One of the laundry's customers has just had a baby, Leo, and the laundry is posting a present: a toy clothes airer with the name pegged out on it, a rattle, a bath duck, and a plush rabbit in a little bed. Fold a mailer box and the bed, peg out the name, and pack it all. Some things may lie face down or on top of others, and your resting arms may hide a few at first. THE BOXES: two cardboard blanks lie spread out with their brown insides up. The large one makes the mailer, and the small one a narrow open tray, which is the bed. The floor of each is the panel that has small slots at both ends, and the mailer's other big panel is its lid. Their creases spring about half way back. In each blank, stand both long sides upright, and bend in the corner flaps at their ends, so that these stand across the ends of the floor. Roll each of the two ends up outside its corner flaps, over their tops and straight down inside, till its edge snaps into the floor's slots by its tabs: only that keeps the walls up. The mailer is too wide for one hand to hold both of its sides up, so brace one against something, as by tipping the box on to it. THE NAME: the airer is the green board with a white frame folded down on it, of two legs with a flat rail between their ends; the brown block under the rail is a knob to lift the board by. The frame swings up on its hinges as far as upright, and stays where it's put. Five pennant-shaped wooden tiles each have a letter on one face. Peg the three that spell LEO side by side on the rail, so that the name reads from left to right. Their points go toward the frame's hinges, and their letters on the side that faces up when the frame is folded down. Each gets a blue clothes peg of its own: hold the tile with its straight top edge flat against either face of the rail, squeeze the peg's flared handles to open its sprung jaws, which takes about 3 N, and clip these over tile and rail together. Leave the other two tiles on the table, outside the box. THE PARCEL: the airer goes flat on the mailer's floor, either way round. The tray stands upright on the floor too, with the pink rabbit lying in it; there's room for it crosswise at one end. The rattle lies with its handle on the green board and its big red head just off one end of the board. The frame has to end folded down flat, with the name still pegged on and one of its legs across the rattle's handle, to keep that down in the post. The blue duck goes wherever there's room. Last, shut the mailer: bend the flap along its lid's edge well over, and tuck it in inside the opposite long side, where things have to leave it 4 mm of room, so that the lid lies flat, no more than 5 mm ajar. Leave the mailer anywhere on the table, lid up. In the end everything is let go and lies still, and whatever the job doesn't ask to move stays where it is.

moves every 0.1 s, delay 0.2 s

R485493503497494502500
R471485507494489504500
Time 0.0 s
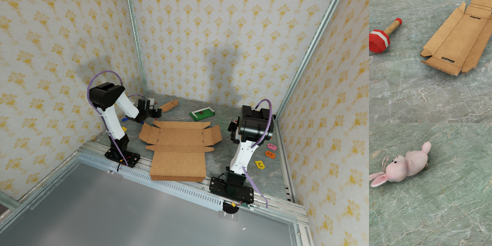C540 R591658423541546579586509450094 L444656472516541590598502482093

R449476510489481504500
R433466515486475503500
R423475511480472499495
R420491501473471495495
R421507492470471492483
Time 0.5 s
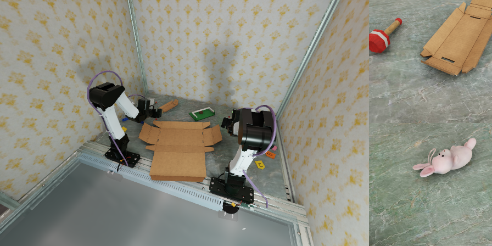C540 R576651427525554581594508466093 L444656472516541590598502482093

R424512486471471491485
R426517484473471492477
R428519482475471494484
R433518482479473496477
R437516483482474498484
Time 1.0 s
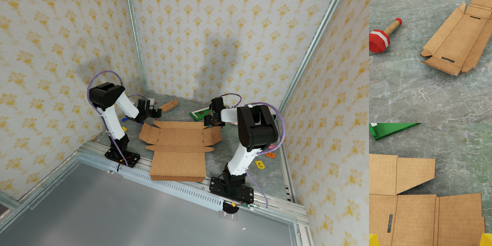C540 R541650428498575566600497506063 L444656472516541590598502482093

R448513485486479499489
R457510487489482499500
R475504491493488499500
R487500495496493499500
R495497498498496499500
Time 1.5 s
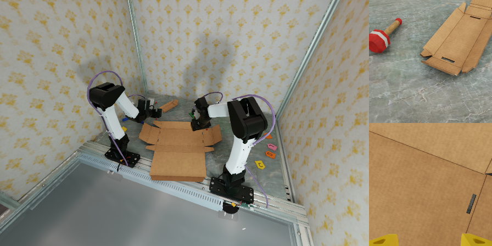C540 R519657423483586548594499534041 L444656472516541590598502482093

R496496500498497500500
R496496500499497500500
R496496501
R498497500
R498499500
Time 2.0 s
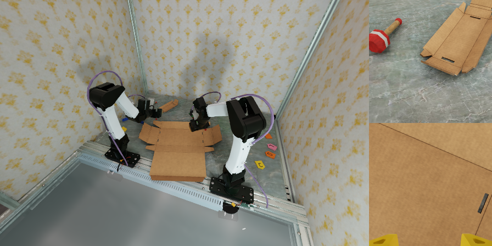C540 R518657422482587546593500537041 L444656472516541590598502481093

hold
hold
hold
hold
hold
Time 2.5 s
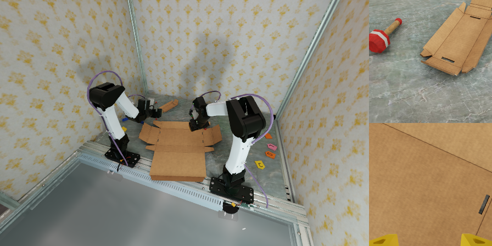C540 R517657422481588545592500539041 L444656472516541590598502481093

hold
R499511501 L504501501497505502500
R498523501 L508503503493510504500
R497534502 L512503504489517507500
R497541501 L514498506487521508500
R498539501501500500500 L517497503484527509495
R498533503503500501500 L519498498481531510495
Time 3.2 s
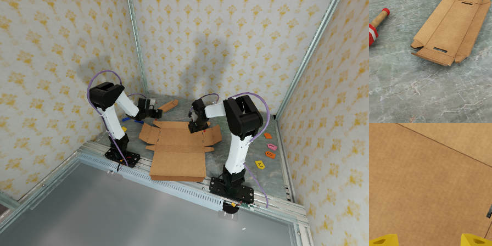C540 R517663422482588543592500539041 L446658473522549585596504473093

R498525505504500502500 L520501491478535511488
R499521504504500502500 L520505485476538512490
R499518503504500501500 L519511478474541513485
R500518501503501501500 L517517473472542513489
R501514500 L514518467473542513482
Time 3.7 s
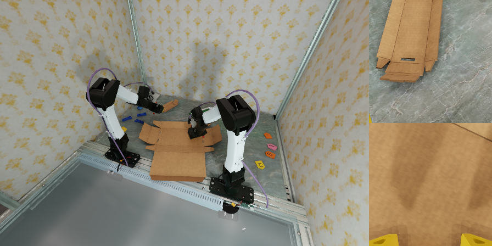C540 R516674422482589542592500540041 L453654477542566562580506440077

R502510499 L512514463474541511487
R503508498 L510510461476539510481
R503508496 L508507461478537509487
R504508496 L506505461480535507483
R504508496 L506504461481533506489
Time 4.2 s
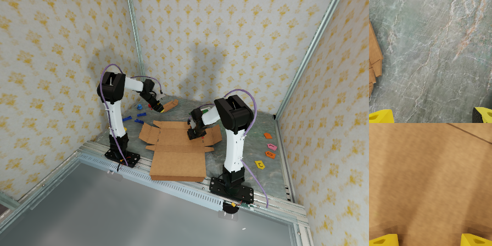C540 R515676423481588544592500540041 L459656473550584522544498410047

R504508495 L506502462482530505495
R504508494 L506501463482528504500
R504508493 L505500465483524503500
R504508493497500499500 L503499468484520503500
R504508492496500499500 L501499471486514502500
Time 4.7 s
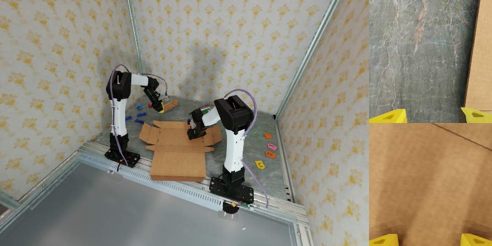C540 R515676424480586547592500540041 L462657468545589494511488401033

R504508492496500498500 L500499475488509501500
R505508492496501498500 L499500479490506500500
R505508492496501498500 L500500482491504500500
R504508492496500498500 L501500484491503500500
R504508492496500498500 L501500485491502500500
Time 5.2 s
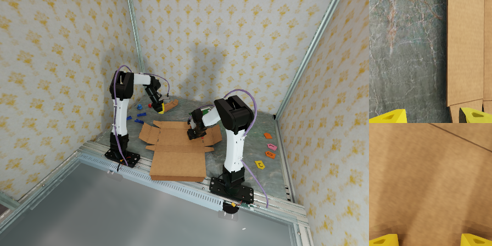C540 R515676424479586547592500540041 L462657465541590484499483402033

R504508492496500498500 L501500486492502500500
R504508492496500498500 L500499489494501500500
R504508492496500499500 L500498492496501500500
R504508492496500499500 L500499496
R504508492496500498500
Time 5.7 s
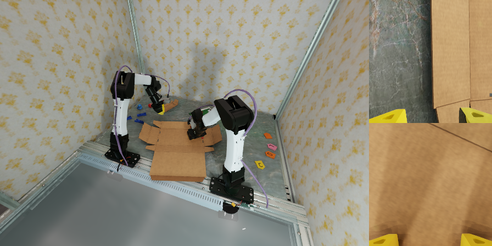C540 R515676424479586547592500540041 L462657461541588477497476403033

R505508492496501498500
R505508492496501498500
R504508492496500498500
R504508492496500498500
R504508492496500498500 L511509498498500500500
R504508492496500498500 L523518495494500501500
R504508492496500498500 L533525493492500501500
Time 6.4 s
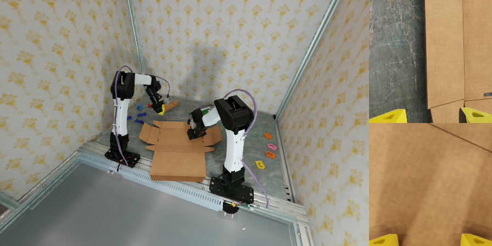C540 R515676424479585548592500540041 L462657460541588475496475403033

R504508492496500499500 L537527494491498500500
R504508492496500498500 L530525497493497500500
R504508492496500498500 L524523501496496499500
R505508492496501498500 L514523504499496499500
R504508492496500498500 L508523505501496498500
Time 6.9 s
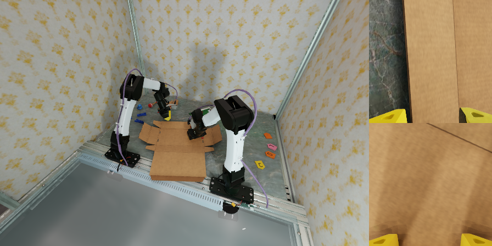C540 R515676424479585548592500540041 L474667455538585463493462408033

R504508492496500498500 L504516498501496498500
R504508492496500498500 L501511488501497499500
R504508492496500498500 L500500484503497500500
R504508492495500498500 L502485486508498499500
R504508492496500499500 L503475489516498497500
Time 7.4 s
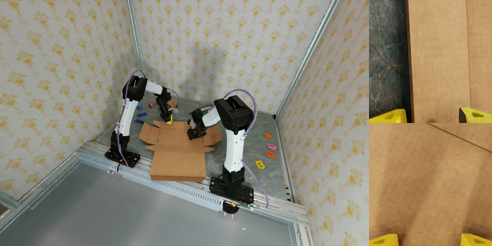C540 R515676424479585548592500540041 L476675453539583461495459409033

R504507492496500499500 L502475486519498498500
R504508492496500498500 L501481489516498499500
R505508492495501498500 L501490492516498499500
R505508492496501498500 L500497496516498499500
R505508492496501498500 L499499495517498499500
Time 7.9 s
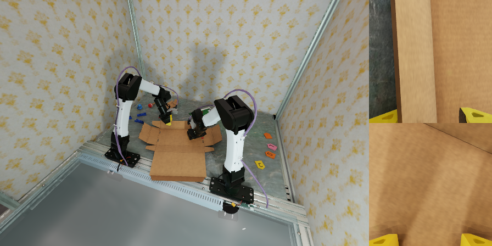C540 R515676424479585548592500540041 L476669446540587472494473404033

R505508492496500498500 L499497497515498500500
R504508492495500498500 L499499499514497500500
R504508492495500498500 L498502499514497500500
R504508492495500498500 L498503498514497500500
R505508492495501498500 L498502500514497500500
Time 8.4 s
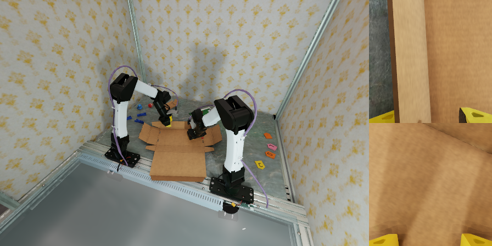C540 R515676424479585548592500540041 L477670444542590485493487401033

R505508492495501498500 L499498504511497500500
R505508492496501498500 L498496505508497500500
R504508492496500498500 L498496504506497500500
R504508492495500498500 L498495504506497499500
R504508492495500498500 L498495504506497499500
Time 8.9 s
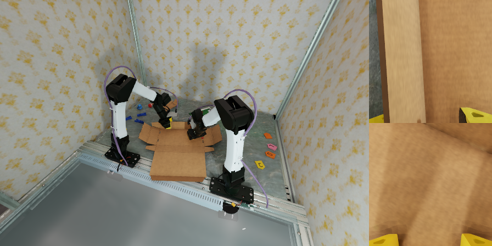C540 R515676424479585548592500540041 L476672442541591492493494400033

R504508492495500498500 L498495503505498500500
R505508492495500498500 L499496503503498500500
R505508492495501498500 L500497502
R505508492496501498500 L500498501
R505508492496501498500
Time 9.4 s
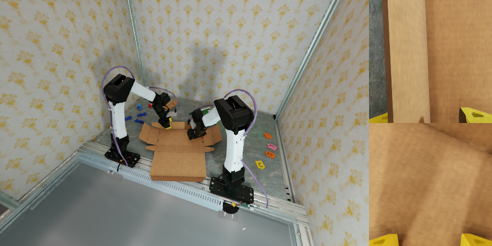C540 R515676424479585548592500540041 L476671443541591497495499400033

R505508492495500498500
R504508492495500498500
R505508492495500498500
R505508492495501498500 L501499500500501499467
R505508492495501498500 L501499500500501499467
R505508492495501498500 L501500499499501500488
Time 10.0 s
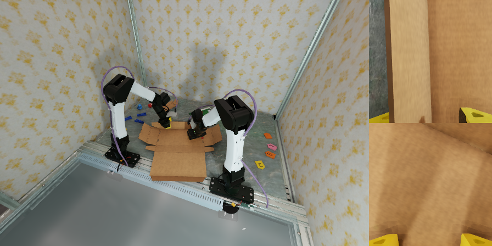C540 R514676424479585548592500540041 L476671443541591498496500400023

R505508492495500498500
R505507492495500498500
R505507493496500498500
R504507493496500498500
R503507493496500498500
R503506493496500498500
R503506493496500498500
R503506493496500498500
R503506493496500498500
R503506493496500499500
R503506493496500499500
R503506493496500498500
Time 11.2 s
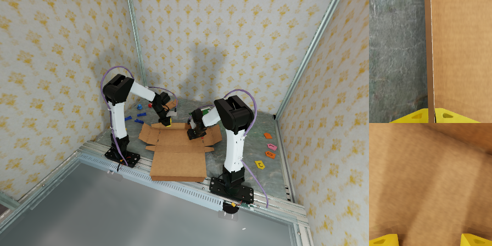C540 R514676425479585548592500540041 L476671443542591499496500400002

R503506493496500498500
R503506493496500498500
R503506493496500498500
R503506493496500498500
R503492493496500498500
R504477493496500499500 L500500500500500499498
R507455498495501499500 L500496500
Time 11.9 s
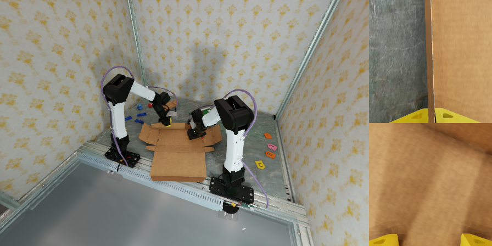C540 R514676424479585548592500540041 L476670443541591498496499400002

R509434506496502500500 L500492501
R519426532496507503500 L504490509502499500498
R528424557497511506500 L508488516
R538436565494514508500 L513490524503500499498
R542458559488514507500 L515497527502500500498
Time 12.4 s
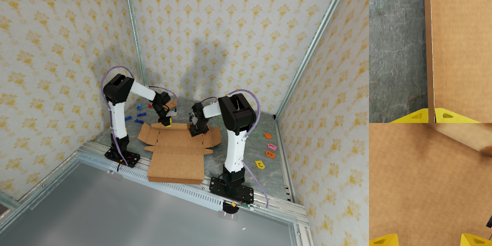C540 R519670421486594532593501538041 L476670442541591494493497400002

R542470549487512507500 L516502530501501500498
R542468546490511508500 L517503531501501500498
R545471542493513511488 L518503532501502500498
R550477539494515514488 L518502533502502500498
R543493523491516516484 L517503532502501500498
